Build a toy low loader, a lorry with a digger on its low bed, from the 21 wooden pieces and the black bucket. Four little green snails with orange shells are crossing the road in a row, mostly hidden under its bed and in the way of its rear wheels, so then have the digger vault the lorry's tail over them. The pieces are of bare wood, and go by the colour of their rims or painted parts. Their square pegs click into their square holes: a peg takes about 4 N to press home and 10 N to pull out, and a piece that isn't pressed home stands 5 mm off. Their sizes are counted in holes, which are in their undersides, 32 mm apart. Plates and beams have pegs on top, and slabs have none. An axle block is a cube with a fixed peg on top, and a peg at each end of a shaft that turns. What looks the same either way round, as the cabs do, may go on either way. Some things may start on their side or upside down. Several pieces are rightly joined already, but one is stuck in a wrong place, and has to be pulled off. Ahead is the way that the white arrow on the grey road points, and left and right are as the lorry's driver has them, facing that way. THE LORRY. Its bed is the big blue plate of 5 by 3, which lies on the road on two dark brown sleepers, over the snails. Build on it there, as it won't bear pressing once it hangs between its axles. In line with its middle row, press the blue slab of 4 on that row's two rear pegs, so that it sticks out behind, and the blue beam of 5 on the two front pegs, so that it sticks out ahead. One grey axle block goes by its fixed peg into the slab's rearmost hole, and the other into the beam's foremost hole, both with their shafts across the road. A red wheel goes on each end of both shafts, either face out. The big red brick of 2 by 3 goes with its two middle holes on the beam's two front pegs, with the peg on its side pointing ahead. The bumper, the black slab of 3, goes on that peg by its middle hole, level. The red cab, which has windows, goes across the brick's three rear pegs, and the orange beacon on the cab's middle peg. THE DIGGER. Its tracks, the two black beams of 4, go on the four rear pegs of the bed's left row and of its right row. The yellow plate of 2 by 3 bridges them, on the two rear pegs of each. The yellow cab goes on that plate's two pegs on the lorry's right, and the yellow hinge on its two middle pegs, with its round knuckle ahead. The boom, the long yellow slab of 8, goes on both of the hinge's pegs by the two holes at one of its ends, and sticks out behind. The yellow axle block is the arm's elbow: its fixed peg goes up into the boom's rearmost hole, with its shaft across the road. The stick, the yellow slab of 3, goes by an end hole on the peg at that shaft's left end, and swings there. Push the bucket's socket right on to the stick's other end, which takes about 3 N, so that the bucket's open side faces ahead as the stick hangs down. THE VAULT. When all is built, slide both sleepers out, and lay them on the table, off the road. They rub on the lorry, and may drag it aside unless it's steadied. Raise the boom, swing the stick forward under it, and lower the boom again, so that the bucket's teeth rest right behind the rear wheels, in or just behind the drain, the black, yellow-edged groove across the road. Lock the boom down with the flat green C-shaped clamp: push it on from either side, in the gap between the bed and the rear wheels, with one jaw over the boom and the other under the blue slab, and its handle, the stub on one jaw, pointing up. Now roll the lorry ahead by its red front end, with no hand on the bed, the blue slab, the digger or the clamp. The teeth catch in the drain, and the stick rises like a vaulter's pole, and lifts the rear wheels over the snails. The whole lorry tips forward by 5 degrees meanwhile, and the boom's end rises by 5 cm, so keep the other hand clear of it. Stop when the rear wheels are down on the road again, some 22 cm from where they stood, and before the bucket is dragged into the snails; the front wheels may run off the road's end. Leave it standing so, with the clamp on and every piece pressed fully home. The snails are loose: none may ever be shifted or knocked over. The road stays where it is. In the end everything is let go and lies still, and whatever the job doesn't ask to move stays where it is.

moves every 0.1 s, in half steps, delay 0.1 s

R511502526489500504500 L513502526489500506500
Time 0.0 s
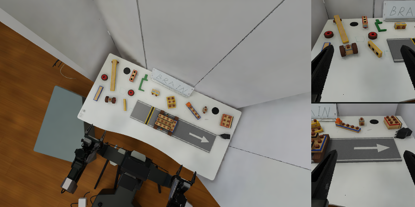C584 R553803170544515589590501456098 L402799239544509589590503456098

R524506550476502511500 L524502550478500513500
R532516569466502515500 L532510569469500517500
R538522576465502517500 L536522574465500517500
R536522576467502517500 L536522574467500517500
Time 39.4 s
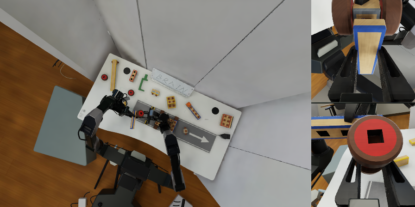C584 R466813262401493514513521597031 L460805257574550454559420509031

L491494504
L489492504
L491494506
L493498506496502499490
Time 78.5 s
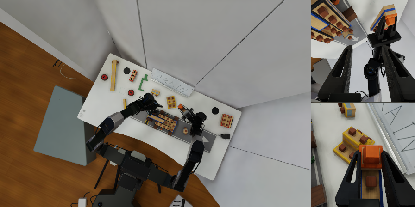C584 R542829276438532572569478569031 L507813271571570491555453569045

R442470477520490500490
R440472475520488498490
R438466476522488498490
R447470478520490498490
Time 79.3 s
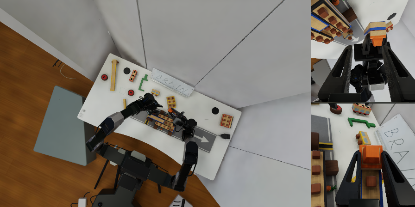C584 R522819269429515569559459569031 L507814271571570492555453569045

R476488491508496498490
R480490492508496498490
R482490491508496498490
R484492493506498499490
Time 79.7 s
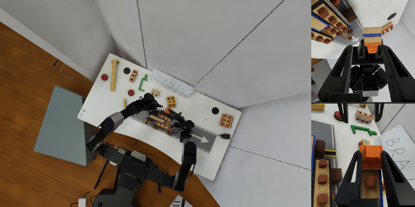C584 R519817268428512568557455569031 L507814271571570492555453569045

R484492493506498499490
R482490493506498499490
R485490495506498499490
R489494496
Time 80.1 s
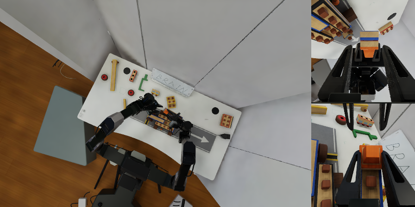C584 R516816267426510567555452568031 L507814271571570492555453569045

R495496497
hold
hold
hold
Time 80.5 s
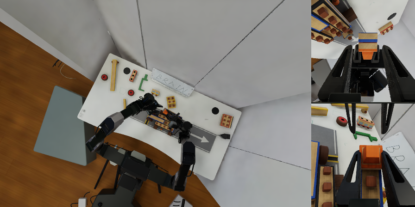C584 R515815266426510567555452568031 L507814271571570492555453569045

L514508497
L524516497498502498500
L525522495
L518526498
L514522499
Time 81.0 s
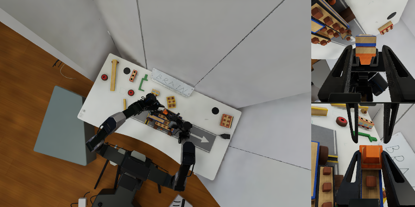C584 R515815266426510567555452568031 L511816271571570491555453569045

L512518500
L512516500
L512514498
L512514498
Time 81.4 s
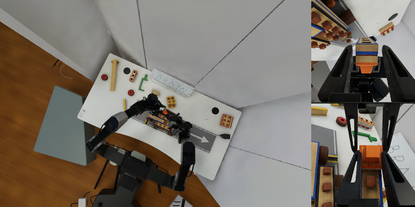C584 R515815266426510567555452568031 L514819271571569490555453569045

L510512498
L504508499500500502460
L502504500500500502460
L500500500500502500469
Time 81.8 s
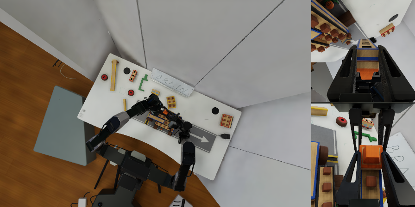C584 R515815267427510567555452568031 L515820270571570491555453569031

L500500500500502500470
L500500500500500500470
L500500500500500500470
hold
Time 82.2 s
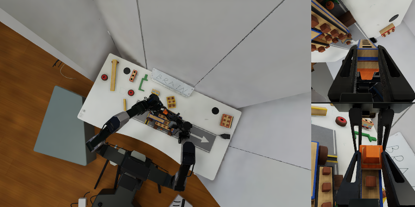C584 R515815267427510567556452568031 L515820270571570490556453569031

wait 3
R495488497504498499490 L491514508499496504490
R493476493508494500490 L483528518500492508490
R490464492512494500490 L480536522500492512490
R488452490516492501490 L473546528501490516490
R485442489520490500490 L468556535502486518490
R483434487522488500490 L462568542502484522490
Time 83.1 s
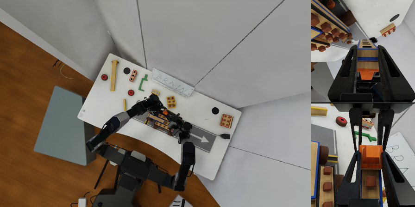C584 R515815266427510567556452568031 L515820270571570490556454569031

R485436489522488500490 L462566542502484522490
R485438489520488500490 L465562540500486520490
R506490499500504498490 L498510498496502501490
R514518497488508500490 L519470482500508490490
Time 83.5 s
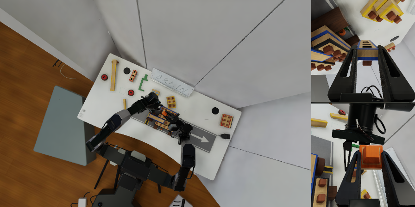C584 R513806264423504564552444565031 L510830276563578496555459573031

R514516497488508500490 L519468482500506490490
R511514496490506500490 L516466487502506489490
R513514495490506500490 L512466489502504489490
R513514495490506500490 L511468492500504492490
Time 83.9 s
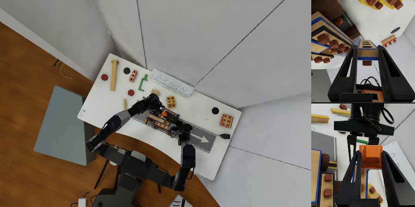C584 R514809263425508566554450567031 L513826273567574493555456571031

R510508498492504500490 L507478493501504494490
R508504498 L505484495
R506500501 L505484495501502496490
R507500503 L507480493499504494490
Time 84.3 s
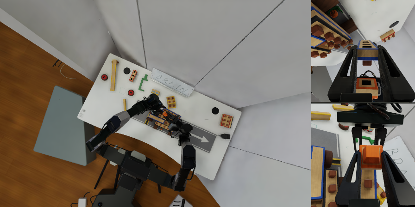C584 R514810263426510566555452569031 L514823272569572492555455570031

R507500503 L507478493499504494490
R506502501 L507478494501502494490
R506502501 L505482495
R507500503 L501486496
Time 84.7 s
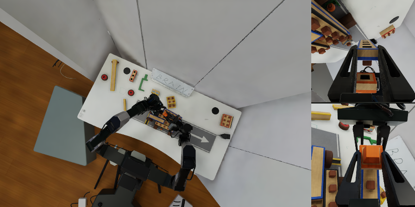C584 R514810263426511566555452569031 L515821271571570491555453569031

R507500503 L500492498
R507500503 L500494500
R506502501 L500494500
R506502501 L500496498
R506500501 L500496498
R504500501 L500494500
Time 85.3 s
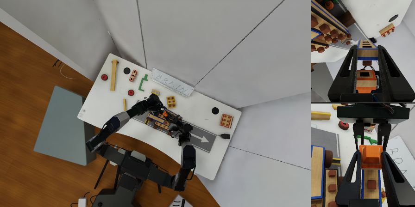C584 R515810263426511566555452569031 L515821270571570491555453569031

R504500501 L500494500
R504500501 L500494500
R504500501 L500494498
R504500501 L500494498
R504500501 L500496500
R504500501 L500496500
L498494500
L498494500
L498494500
L500494500
L500496500
L500496500
L498496500
L498496500
L500494500
L500496500
L500496500
L500496500
R519494494496504503490 L475492509508502500490
R538488488491506504490 L453492518515504501490
R560498492484508503490 L445484519514504499490
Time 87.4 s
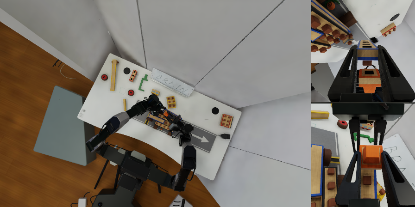C584 R519810262428512568557455568031 L512821270570571491558451565031

R567508501482510502490 L449476521514502497490
R567516507484510501490 L458476515514502497490
R565522507484510503490 L462480512512504500490
R565530507482510504490 L464482511512504500490
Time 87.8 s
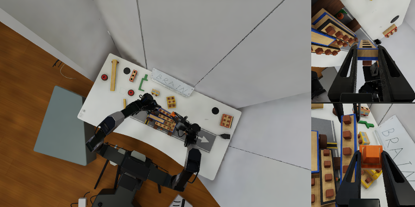C584 R533813262433520572563465569031 L503819273570571495560445558031

R564534505482510504490 L464486511510502500490
R564538505482510504490 L477488509506500499490
R565540507482510502490 L491490506
R561538508482510502490 L499494504
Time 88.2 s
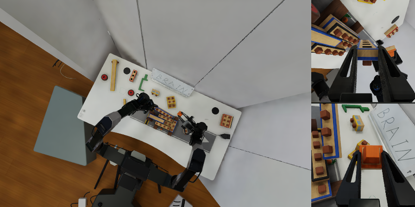C584 R546820263438529573569474568031 L500817274570571497560443556031

R561538508482510504490
R563540508482510504490
R562540506482510504490
R560542506482510504490
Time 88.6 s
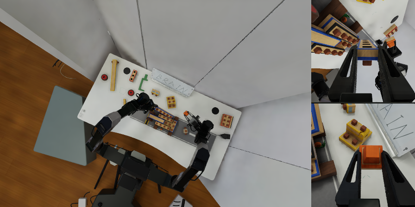C584 R557826264443535574573482566031 L500817274570571497560443556031

R562544506482510504490
R560546506484510503490
R560550506482510504490
R558554506482508504490
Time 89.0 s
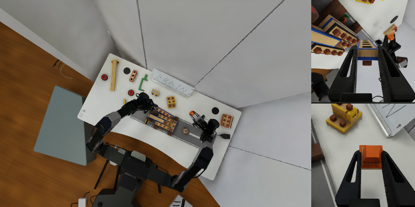C584 R568833265447542573578490562031 L500817275571571498560442556031

R548546507486508503490
R542546504488508502490
R533542503488506502490
R531540502490504502490
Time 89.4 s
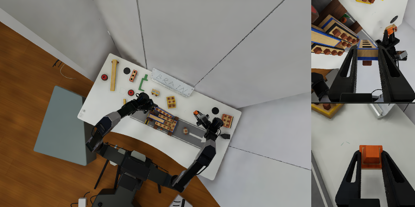C584 R577840266450548572581496559031 L499817275571571498560442556031

R525532501493504504490
R513530502
R504528501
R502526502
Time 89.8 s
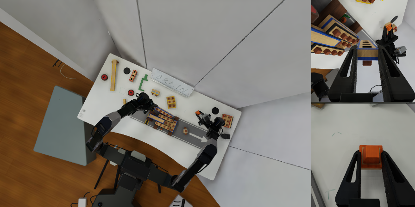C584 R580845266451549572582499557031 L499817275571571498560442556031

R502524502
R502522502
R502520500
R502520500
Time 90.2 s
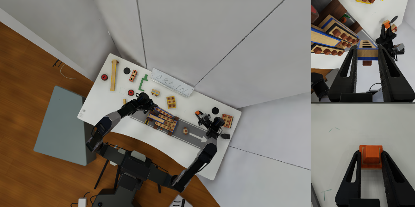C584 R581848266451550571582499557031 L499817275571571498560442556031

R500514500
R500510500
R500504500
R500504500
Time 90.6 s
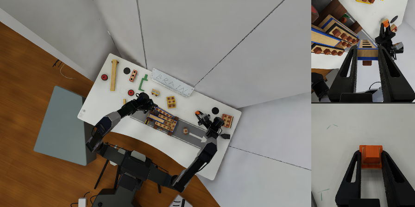C584 R581850266451550571582499557031 L499817275571571498560442556031

hold
hold
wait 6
R498506500
R498512500500498500490
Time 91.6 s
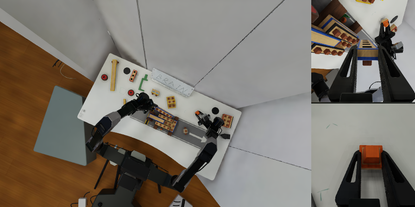C584 R581850266451549572582499557031 L499817275571571498560442556031

R496518499
R496522499
R496518499
R496514499
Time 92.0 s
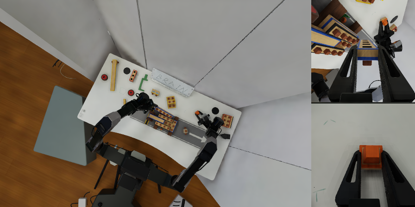C584 R581853266451550571582499558031 L499817275571571498560442556031

R496506499
R496504499
R496502499498500500514
R496502499498500500509
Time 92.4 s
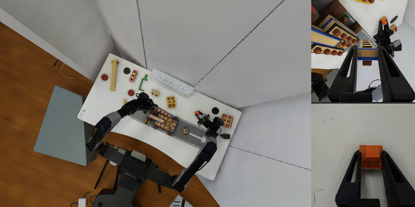C584 R581854266451550571582499558031 L499817275571571498560442556031

R494502499498498500507
R496500499
R496500501
hold
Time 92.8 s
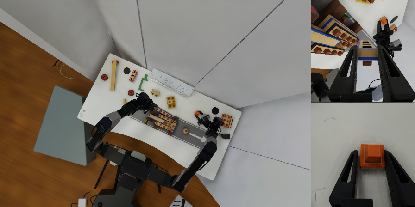C584 R581854266450550571581499558040 L499817275571571498560442556031

R504476489
R513450475
R516448478
R499440476502496491500
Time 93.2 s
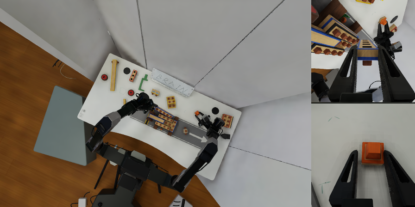C584 R584848263450551571582499558040 L499817275571571498560442556031

R473442467499488486500
R466446464495488487500
R463438467498486482506
R456440462498482480506
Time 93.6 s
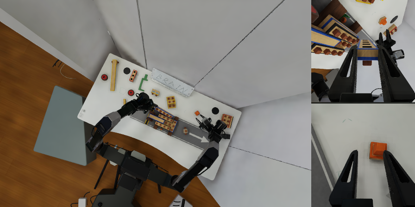C584 R580840256451557566576492564041 L499817275571571498560442556031

R454446464496482482500
R456444466496484480500 L517502482494496499490
R454444462496482478500 L534504465489492498490
R454446464496484482500 L540508455487494498490
